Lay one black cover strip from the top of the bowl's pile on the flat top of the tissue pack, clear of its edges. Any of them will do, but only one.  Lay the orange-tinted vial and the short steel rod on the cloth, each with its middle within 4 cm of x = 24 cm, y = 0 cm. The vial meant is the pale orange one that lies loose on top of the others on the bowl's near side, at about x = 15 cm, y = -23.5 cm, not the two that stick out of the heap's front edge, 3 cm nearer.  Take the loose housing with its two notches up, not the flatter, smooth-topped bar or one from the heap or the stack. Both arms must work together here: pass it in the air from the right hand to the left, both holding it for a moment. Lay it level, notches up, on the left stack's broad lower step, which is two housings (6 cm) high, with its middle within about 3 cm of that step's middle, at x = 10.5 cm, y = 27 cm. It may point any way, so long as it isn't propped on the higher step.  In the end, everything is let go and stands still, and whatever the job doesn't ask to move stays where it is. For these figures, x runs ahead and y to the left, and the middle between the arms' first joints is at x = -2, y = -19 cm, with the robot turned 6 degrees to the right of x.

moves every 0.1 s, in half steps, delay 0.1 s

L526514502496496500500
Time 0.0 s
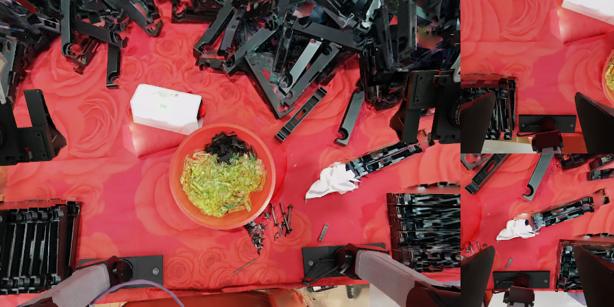C580 R578622286500585552600498504087 L421622279501589545600495506087

L552530503492494498500
L570538506492488498492
L572534506496482498492
L570530502496478498495
L550518501500480498500
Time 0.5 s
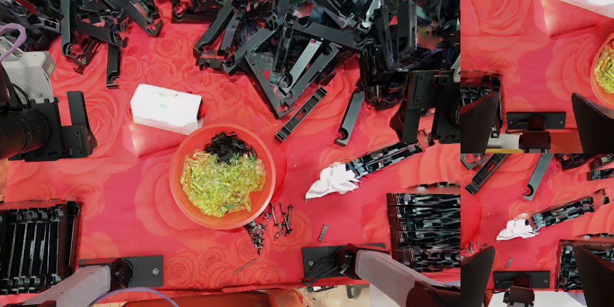C580 R578622286500585552600498504087 L433630280502593537600495506080

L550518503500480498494
L556524505500480498494
L570532506496480496500
L552526507498480496500
L553530511496480498494
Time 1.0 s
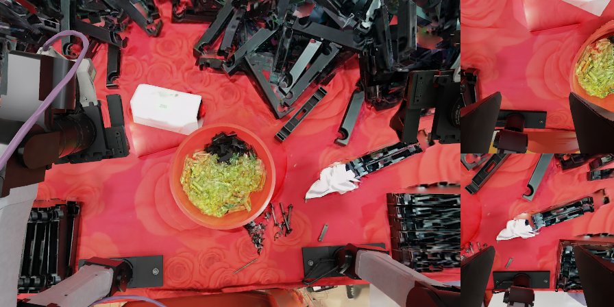C580 R578622286500585552600498504087 L446636280501594533599495513074

L559536512494480498494
L573542513492480498500
L554534509494482498500
L555534511496482498495
L561534512496482498495
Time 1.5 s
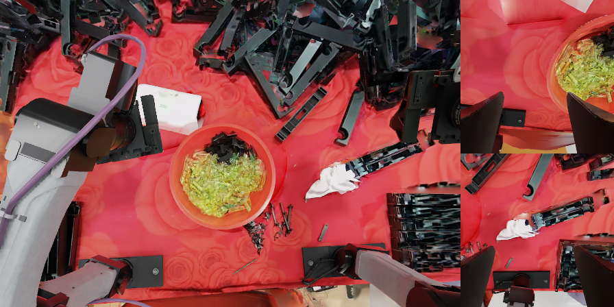C580 R578622286500585552600498504087 L458644281499596527598495520068

L573542511492482496500
L558534510494482498500
L557532512496482496494
L565530514496482496494
L577536515494482496500
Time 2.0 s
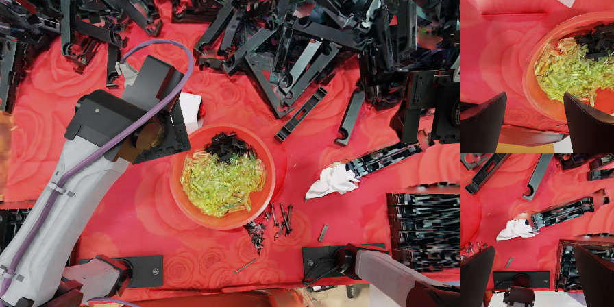C580 R578622286500585552600498504087 L470652281498598520596496527061

L563526516498484496500
L565520518500484494494
L573516521502484492494
L587526521498484492500
L571522516498486492500
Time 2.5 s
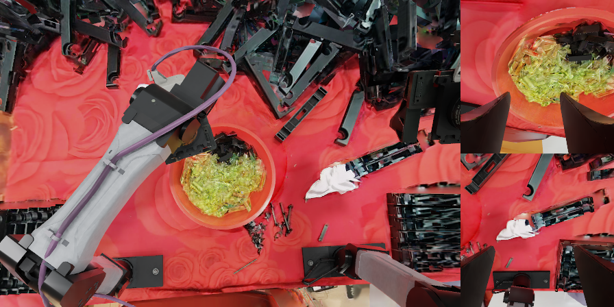C580 R578622286500585552600498504087 L482661282496599514594499534054

L565526514499486490500
L561526516499486490500
L563528514499486490500
L557528512497488492500
L547516511498490492500
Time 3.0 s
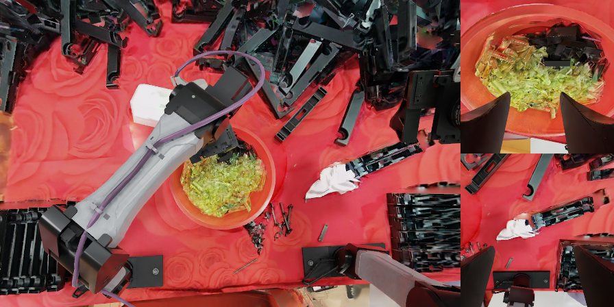C580 R578622286500585552600498504087 L492669283496599509592500540054

L537512512501492490500
L531512512503492490500
L525514510500494492500
L520518503498494496500
L518522499496496498500
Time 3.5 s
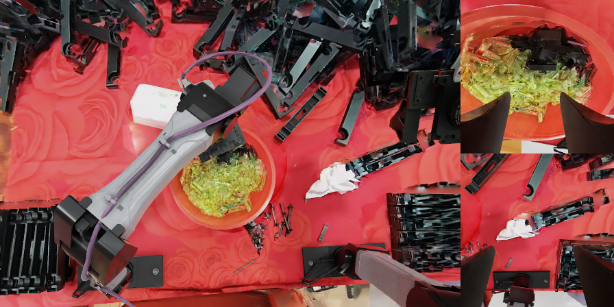C580 R578622285500585552600498504087 L496672285498600509590498543054

L518524499
L516524499496496498500
L514522497
L512516497
L510512497
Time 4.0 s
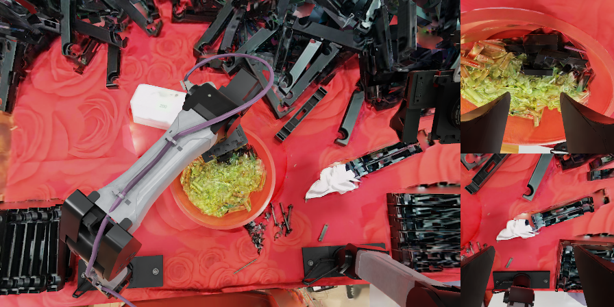C580 R578622285500585552600498504087 L497675285498600508589498545054

L510510497
L510510497
L510508497
L510508497
L508508497
L506508498
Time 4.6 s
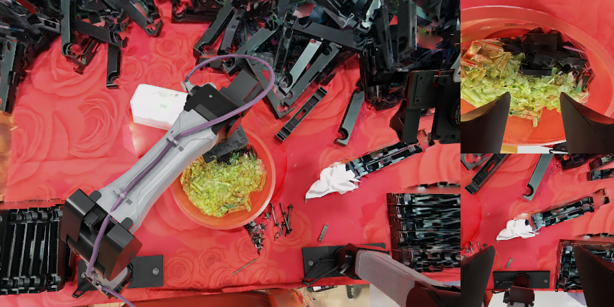C580 R578622285500585552600498504087 L498676285498600507589498545054

L506506498
L504504498
L504502498
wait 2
L500516502500502498500
L500528502500506498500
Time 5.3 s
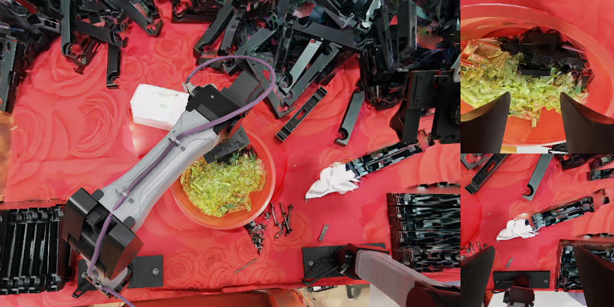C580 R578622285500585552600498504087 L499677285499600507589498545054

L496532498498508500500
L494524498498508502500
L494520500500506502500
L496518502
L496518502
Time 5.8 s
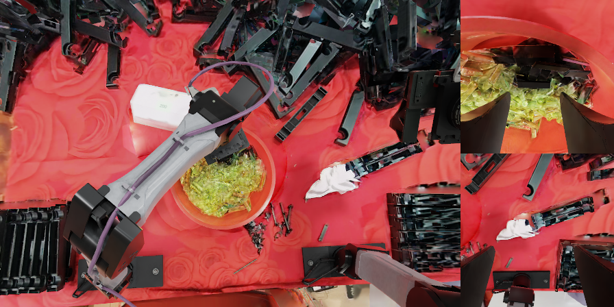C580 R578622285500585552600498504087 L499682285500600507590497544054

L496518502
L494518500
L494514500
L494508502
L496502502
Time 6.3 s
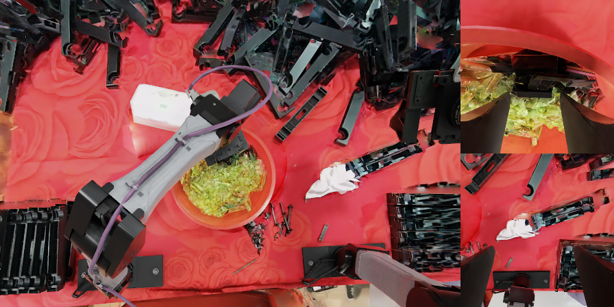C580 R578622285500585552600498504087 L499685285500600507590497544054

L496502502
L496500502
L496500502
L498500504
L496500504
L498500504
L498500504
L498500504
L498500504
L498498504
L498498504
L498498504500504500471
L498498504500502500471
L498498504500502500484
L498498504500502500489
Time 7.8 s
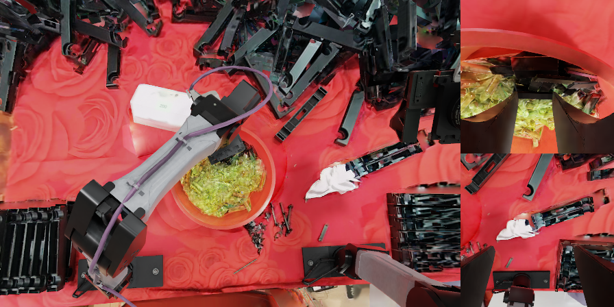C580 R578622285500585552600498504087 L499686284499600507590498543037

L498498504500502500489
L498498504500502500489
L500470506502502498490
L502444508504504496490
L499412518506520496490
L494390528508534495490
L477402545508546493490
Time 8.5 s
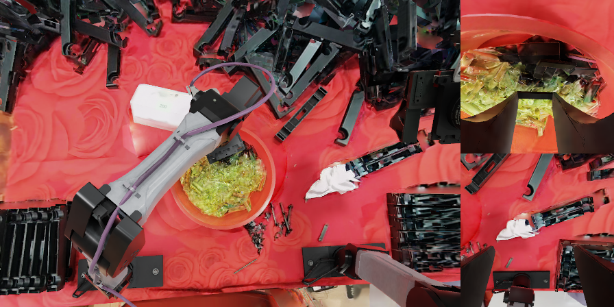C580 R578622285500585552600498504087 L498679284498600505592500538037

L456428559508548495490
L453458551506538496490
L447478553504540500490
L443488555502546500490
L451488551502540500490
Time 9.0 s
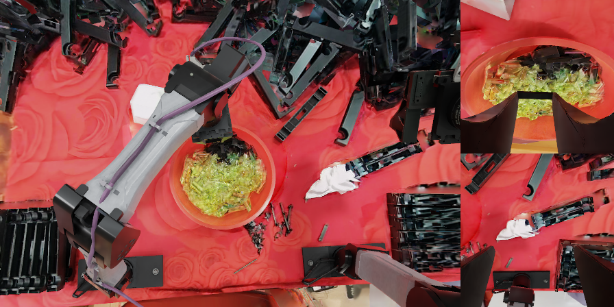C580 R578622285500585552600498504087 L491669292502600507599497514037

L445486555502542500490
L442484557504546500490
L451486551504538498490
L445486553504540498490
L442486557502544498490
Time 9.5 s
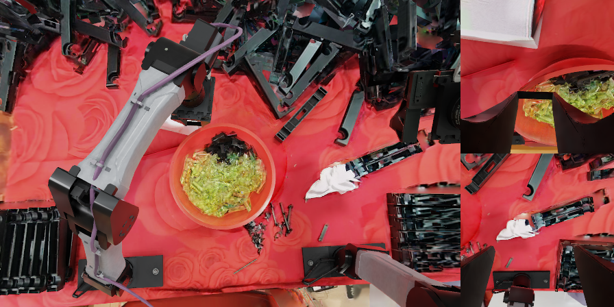C580 R578622285500585552600498504087 L481670302503600506600498490037

L451486549502540498490
L445488555504542498490
L442488557504546498490
L451486549504538498490
L447502551504542498490
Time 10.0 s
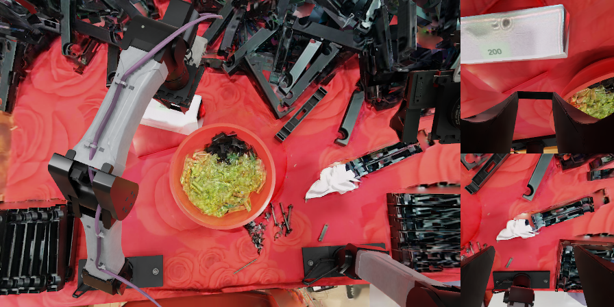C580 R578622285500585552600498504087 L471669311504600504594498467037

L449514551504544498490
L457514539504538498490
L470526526502530498490
L485528519504524498490
L490534507500520498490
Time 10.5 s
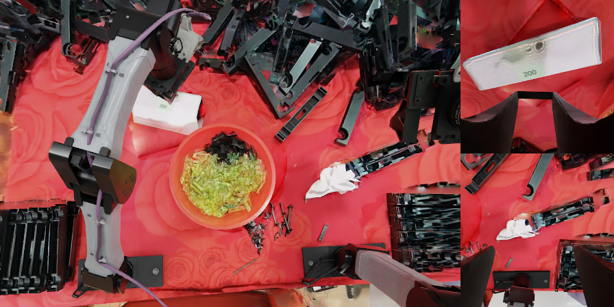C580 R578622285500585552600498504087 L464674318504600504585498447037

L488528501500516498490
L490516501502512498490
L490506501502506496490
L492496503504504496490
L494494504504502496490
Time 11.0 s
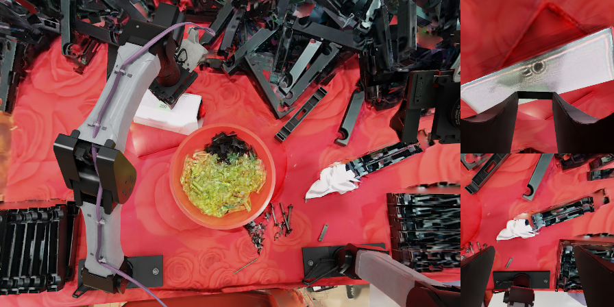C580 R578622285500585552600498504087 L463684317504600501580498440037

L492494503504500496490
L494494504506498496490
L494494504506498496490
L492490503504498496490
L494490504
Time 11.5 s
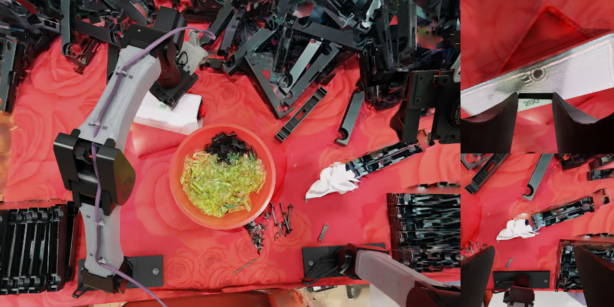C580 R578622285500585552600498504087 L463686317504600502579498439037

L494490504
L494488504
L494488504
L494490504
L494488504
L494490504
L494490504
L494490504
L494490504
L494490504
L494490504
L494490504
L494490504
L494492504
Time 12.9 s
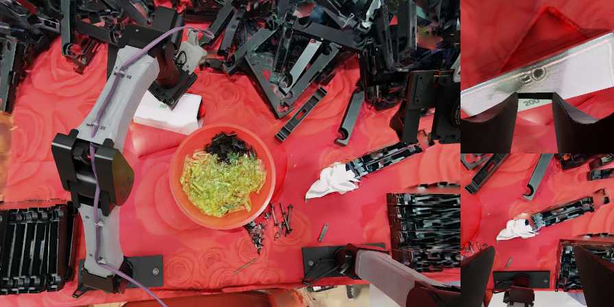C580 R578622285500585552600498504087 L463685317506600502580496440037

L494492504504500500518
L494492502504500502518
L496492502502500502514
L496496498
L496494498
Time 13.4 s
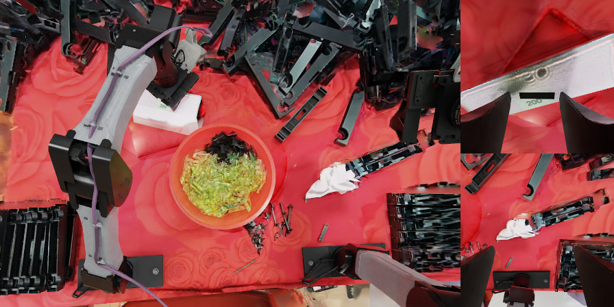C580 R578622285500585552600498504087 L462685318507600504580497440053

L496494498
L498468500502502502500
L500444502504502500500
L512410493508516498496
L525388486510532497500
L544404463510540495493
L565424454514542493495
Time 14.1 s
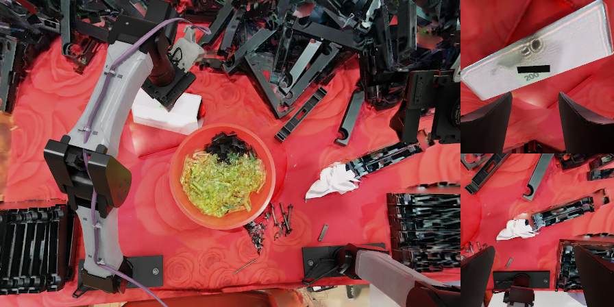C580 R578622285500585552600498504087 L461676314506600500576495435049

L576448439510540493500
L574472430504540494495
L569486428502538496495
L564488430502536496500
L567484428502536496495
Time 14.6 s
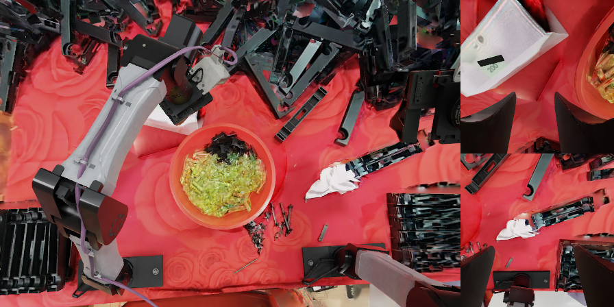C580 R578622285500585552600498504087 L473670302510600502558496419042

L569480428504536494495
L566480430504536494500
L567482428502536494495
L567484428502536494495
L565486428502534494500
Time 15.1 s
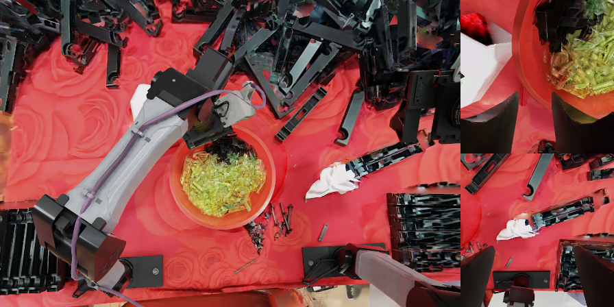C580 R578622285500585552600498504087 L484669288512599500538496408034

L565486428502534494495
L565486426502536494495
L563486428502534494500
L563486426502536494495
L563486424502534494495
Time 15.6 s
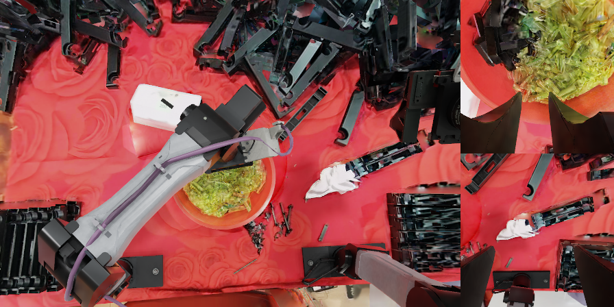C580 R578622285500585552600498504087 L495669274514599498517496402028

L563486426502534494500
L556498431500532494500
L548508441500530494500
L537512448500526496500
L531510454500522496500
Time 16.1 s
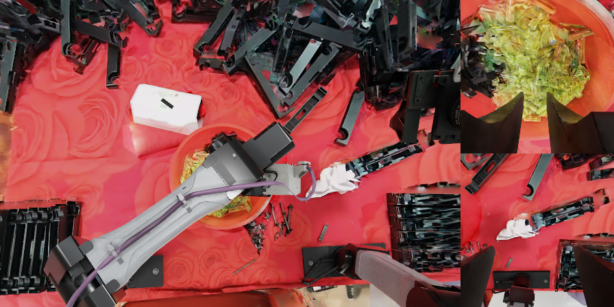C580 R578622285500585552600498504087 L505671261515599495497496400025

L524502463500518496500
L518502473500516496500
L515504479502514496500
L513504481502514496500
L511504481500514496500
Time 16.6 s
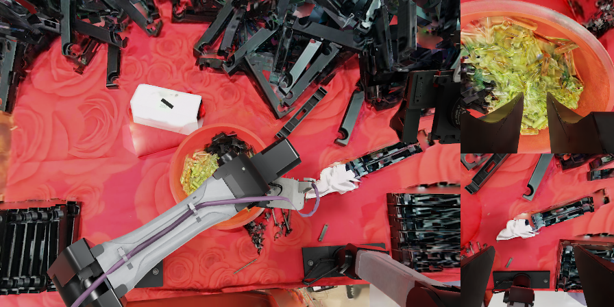C580 R578622285500585552600498504087 L507675257515599494488496401025

L511502483500512496500
L513502481500512496500
L513502481500512496500
L513496483500510496500
L511492485500508498500
